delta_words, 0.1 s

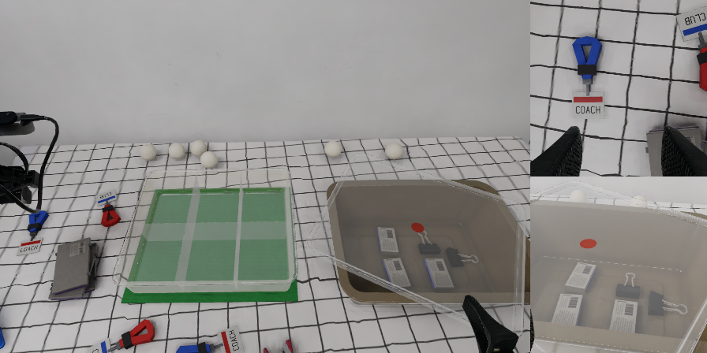R 293 401 163, -10 33 94, 99 -3 12, 100. L -411 387 331, -17 90 39, 98 10 20, 42. Camera 546, -2 73 69, 100 3 0

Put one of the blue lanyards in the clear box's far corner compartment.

L left 24 down 27 away 19 tipnear 5 tipright 3 close 1
